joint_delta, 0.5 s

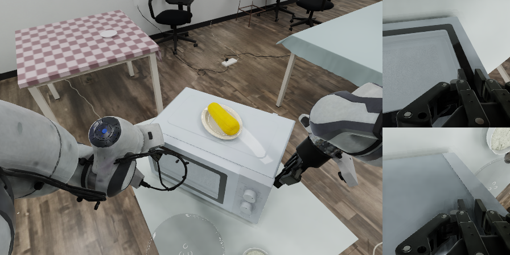R joints 40 -21 -46 -147 15 124 -73, 395 -218 222, -9 46 -88, -85 43 30, 19. L joints 9 -4 -16 -155 10 185 12, 530 189 197, 54 -7 -84, 45 87 21, 18. Camera 11 13 826, 71 4 -70, 3 -100 -3

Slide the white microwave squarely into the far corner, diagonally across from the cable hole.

R492499506499512499498501 L501505504498502515502500
